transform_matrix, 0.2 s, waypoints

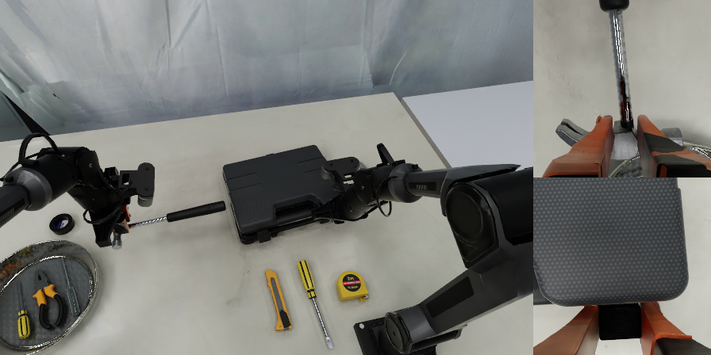R 280 -281 49, 31 1 -95, 3 -100 0, 28. L 309 180 124, 0 -5 -100, -100 3 0, 19. Camera -92 -15 717, 60 -15 -78, -21 -98 2
right matrix: 0.951 0.025 0.307 0.280 0.024 -1.000 0.008 -0.281 0.307 0.000 -0.952 0.049; gripper: 0.028
left matrix: -0.031 -1.000 0.001 0.309 -0.998 0.031 -0.048 0.180 0.048 -0.002 -0.999 0.124; gripper: 0.019

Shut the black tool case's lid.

right matrix: 0.968 0.026 0.249 0.268 0.026 -1.000 0.001 -0.283 0.249 0.005 -0.969 0.031; gripper: 0.023
left matrix: -0.030 -1.000 0.002 0.309 -0.998 0.030 -0.050 0.180 0.050 -0.004 -0.999 0.123; gripper: 0.000
